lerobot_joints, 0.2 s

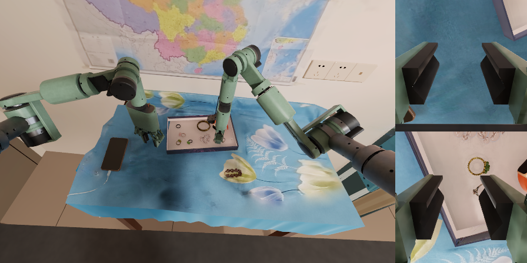R joints 157 -94 -113 -61 32 116 -35, 572 -84 63, 1 0 -100, 98 -17 1, 30. L joints 27 76 -29 -94 -65 101 -63, 526 187 73, 0 0 -100, -34 -94 0, 37. Torso joints 572. Base. Head 0 52. Camera 106 0 690, 61 1 -79, 4 -100 2
{"right_j1.pos": 156.5, "right_j2.pos": -94.0, "right_j3.pos": -112.7, "right_j4.pos": -60.5, "right_j5.pos": 31.7, "right_j6.pos": 115.6, "right_j7.pos": -35.2, "right_grip.pos": 40, "left_j1.pos": 26.8, "left_j2.pos": 76.0, "left_j3.pos": -29.1, "left_j4.pos": -94.2, "left_j5.pos": -65.1, "left_j6.pos": 100.8, "left_j7.pos": -62.8, "left_grip.pos": 49, "t1.pos": 572.0, "forward.pos": 0.0, "left.pos": 0.0, "turn_left.pos": 0.0, "pan.pos": 0.0, "tilt.pos": 52.0}

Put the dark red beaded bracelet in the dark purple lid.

{"right_j1.pos": 150.8, "right_j2.pos": -93.0, "right_j3.pos": -111.2, "right_j4.pos": -74.3, "right_j5.pos": 31.6, "right_j6.pos": 122.9, "right_j7.pos": -36.2, "right_grip.pos": 50, "left_j1.pos": 26.8, "left_j2.pos": 76.0, "left_j3.pos": -29.1, "left_j4.pos": -94.2, "left_j5.pos": -65.1, "left_j6.pos": 100.8, "left_j7.pos": -62.8, "left_grip.pos": 50, "t1.pos": 572.0, "forward.pos": 0.0, "left.pos": 0.0, "turn_left.pos": 0.1, "pan.pos": 0.0, "tilt.pos": 51.9}
